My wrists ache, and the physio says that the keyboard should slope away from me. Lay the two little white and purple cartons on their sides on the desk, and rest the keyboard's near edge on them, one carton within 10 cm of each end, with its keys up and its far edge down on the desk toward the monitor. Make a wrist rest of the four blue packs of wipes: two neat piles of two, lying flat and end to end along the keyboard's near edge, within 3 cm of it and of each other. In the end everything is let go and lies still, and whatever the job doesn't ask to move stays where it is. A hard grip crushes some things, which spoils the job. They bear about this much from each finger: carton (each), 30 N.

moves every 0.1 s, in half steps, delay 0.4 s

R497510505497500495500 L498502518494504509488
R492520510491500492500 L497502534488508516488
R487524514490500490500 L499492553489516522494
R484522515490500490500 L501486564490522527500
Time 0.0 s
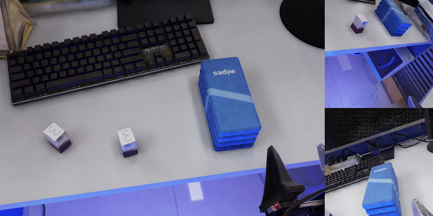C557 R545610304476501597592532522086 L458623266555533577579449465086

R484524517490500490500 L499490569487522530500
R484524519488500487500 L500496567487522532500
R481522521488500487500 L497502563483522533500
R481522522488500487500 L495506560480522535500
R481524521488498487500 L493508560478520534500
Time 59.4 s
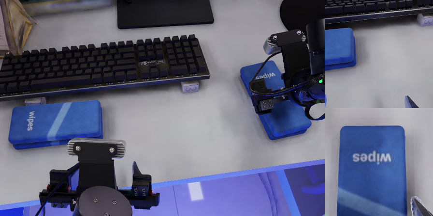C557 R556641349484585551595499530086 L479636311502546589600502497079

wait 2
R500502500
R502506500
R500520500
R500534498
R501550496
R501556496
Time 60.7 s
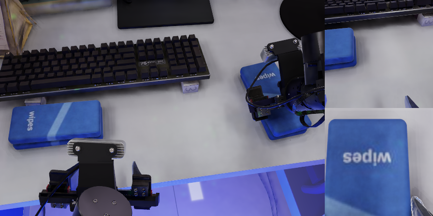C557 R556648349485583553595498530086 L479636311502546589600502497079

R501512496
R502512492496500501474
R502512492496500501474
R500512492496500501484
R500512492496500501484
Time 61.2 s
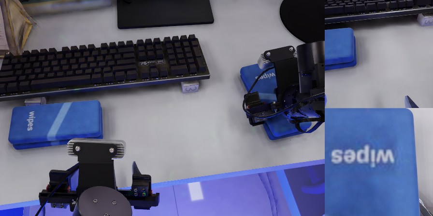C557 R556652350485583554595498530086 L479636311502546589600502497079

R500512492496500501484
R502496482
R504480472
R495464458496490501490
R483450457500482502490
R462454465506468501490
R449468469506458501490
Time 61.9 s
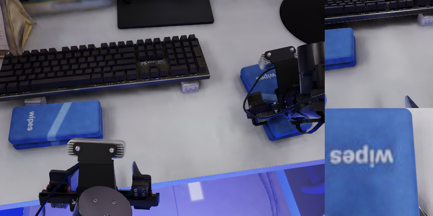C557 R557652349486583554595497530077 L479636311502546589600502497079

R442480467505454503490
R441478469505454503490
R440478477505452503490
R437478480505452503490
R433480488507452504490
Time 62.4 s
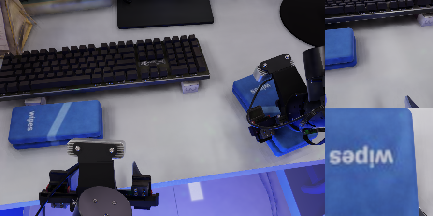C557 R551646338476585547588499547077 L479636311502546589600502497079

R431482495507452506490
R430486501505452505490
R428488503505452505490
R425490504505452505490
R425490506503452507490
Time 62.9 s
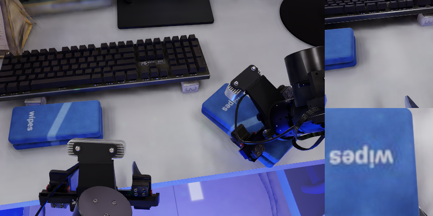C557 R539645331462585536567499574077 L479636311502546589600502497079

R425490506503452507490
R425488504503452507490
R426490502503452507490
R426490500502452509490
R427490499500452508490
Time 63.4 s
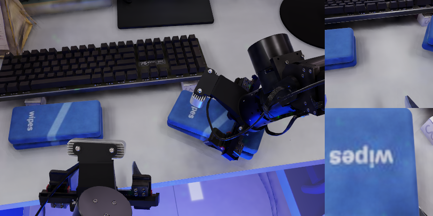C557 R524646332452585520537499593077 L479636311502546589600502497079

R429488499500454508490
R450486495500468508490
R460496494500478508490
R464504496498484508490
R462506498498486508490
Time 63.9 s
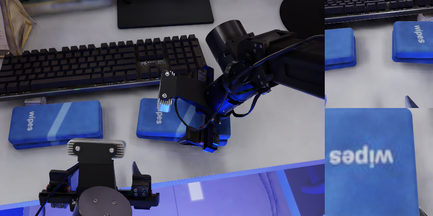C557 R510647334448585502503499600077 L479636311502546589600502497079

R464500498500486510490
R474492498500490510490
R478492497500494510490
R480496500500496508490
R478500499498496508490
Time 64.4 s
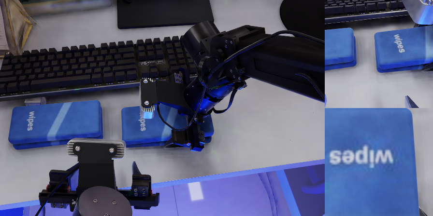C557 R503651334449586495489500599077 L479636311502546589600502497079

R480502498499496506490
R482504496499498506490
R485506495
R489506494
R493504492
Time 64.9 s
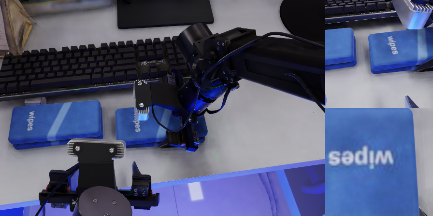C557 R500652335447585494487499599077 L479636311502546589600502497079

R496504491
R496504491
R496504491
R496504491
R498504491
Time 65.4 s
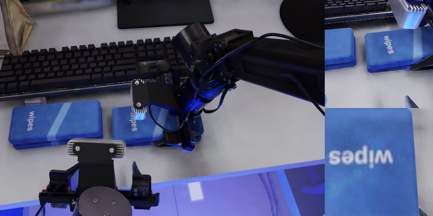C557 R499652336446584495486497599077 L479636311502546589600502497079

R500504492
R500504492
R500504492496498499514
R500504492496498499511
R502504492498500498508
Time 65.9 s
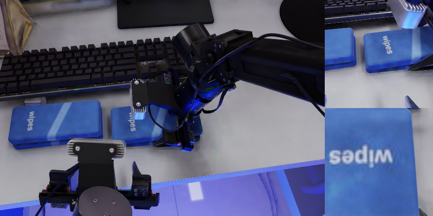C557 R498652336445583495486497599077 L479636311502546589600502497079

R508504500
R508504500
R508504500
R514488501499502494500
R520468502
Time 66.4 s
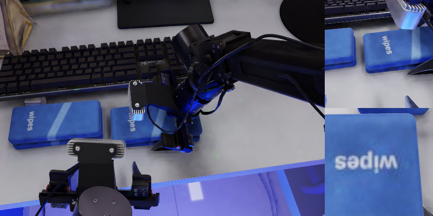C557 R497652335443582493485498599086 L479636311502546589600502497079

R526444504
R527420510
R536418512508504502500 L513508507500498500500
R548428512508508502500 L528518512500494500500
R563446512506514501500 L545530520500490500500
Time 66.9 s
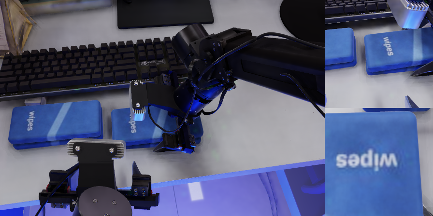C557 R498651333445583491486502599086 L479636311502546589600502497079

R572456509504518501500 L550536523500486500500
R574462510504520501500 L552538525500486500500
R572460509506520501500 L552538525500484500500
R565462510506518501500 L550538525500484500500
R561464509506518501500 L550538525500484502500
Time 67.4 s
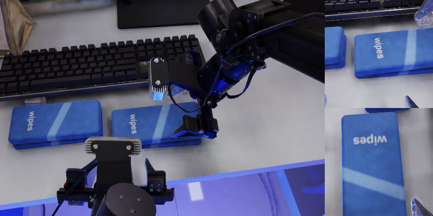C557 R509637334445584495492501600086 L486640314498546589600502501079

R547470508506514501500 L529530535498488502500
R535474508506510501500 L511522545498492502500
R525478509506506501500 L497512544
R521480509504504501500 L492508535
R519480508504504501500 L496508530
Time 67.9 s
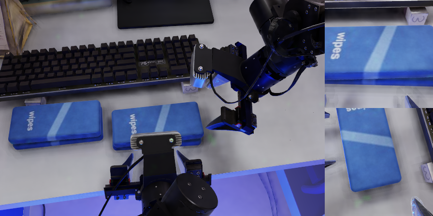C557 R524631334445584503507501600086 L499648321489545588599502511079

R519478508506504501500 L496510530
R520476510508504502500 L494510529
R520476510508504502500 L494508527
R521478509508504502500 L496510518
R519478508506504501500 L498510508
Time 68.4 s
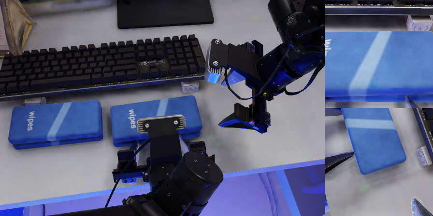C557 R529630334446584505512503599086 L500649329486545588599501515079

R519478508506504501500 L503502486
R521478509506504501500 L507494469
R521476509508504502500 L492474461496502501506
R521476509508504502500 L483450464496502499506
R521478509508504502500 L469438475495502497500
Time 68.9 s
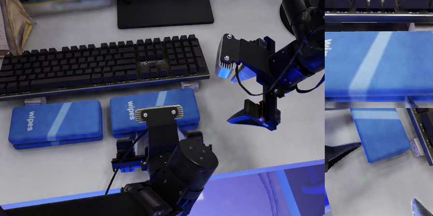C557 R533628335446584507516502599086 L499649333486545588599502515079

R521480509506504499500 L461442479490502498500
R513482507506502499500 L461448481488504499500
R507484506506500499500 L461448481488504499500
R506484510508500500500 L461450481486504499500
R506484510508500500500 L461448479486504499500
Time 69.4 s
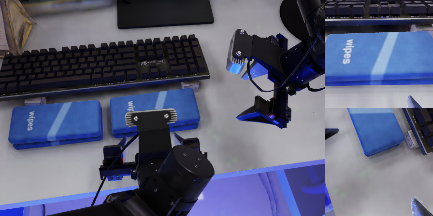C557 R537626335446584509520502598086 L495640325487548587599503513085

R506484510508500500500 L460450479486506499500
R506484510508500500500 L460452479488506499500
R505488507506500501500 L461452479488504499500
R503494505 L465454480487504501500
R499496504 L478470487489504502500
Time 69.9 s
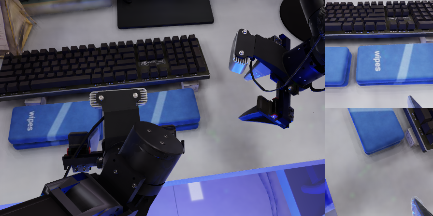C557 R537626335446584509520502598086 L485626322489556582599502511085

R500498502 L482474488492504500500
L482476488492506500500
L484472490494504499500
L487476493
L493486494496502499500
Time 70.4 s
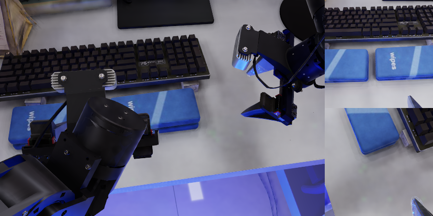C557 R538624336446583512520500598086 L477615318491561578599503510085

L495486497496504499500
L495486497
L493486496496504499500
L493486496
L495486495
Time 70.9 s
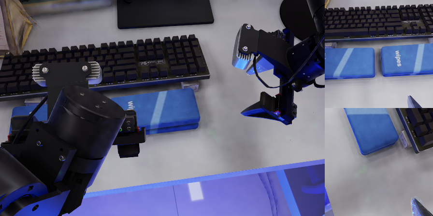C557 R538624336446583512520499598086 L473611316492564576600503509085

L497488497496502499500
L500492500
hold
hold
hold
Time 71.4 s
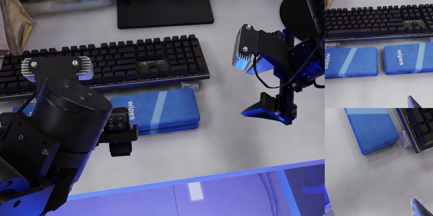C557 R538624336446583512520499598086 L471608315492565575600503508085

hold
hold
hold
hold
hold
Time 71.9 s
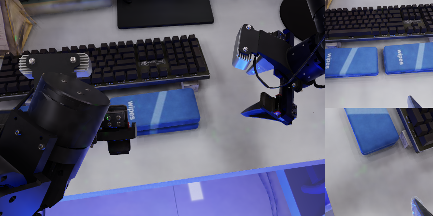C557 R538624336446583512520499598086 L471607315493566575600502507085

hold
hold
hold
hold
hold
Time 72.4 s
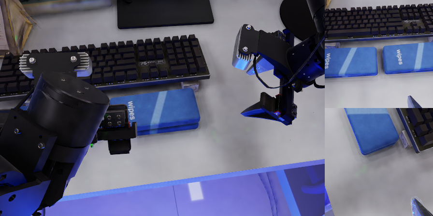C557 R538624336446583512520499598086 L471607315493566575600502507085

hold
hold
hold
hold
hold
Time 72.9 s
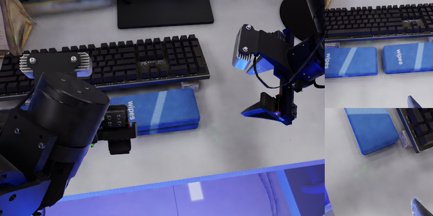C557 R538624336446583512520499598086 L471607315493566575600502507085

done
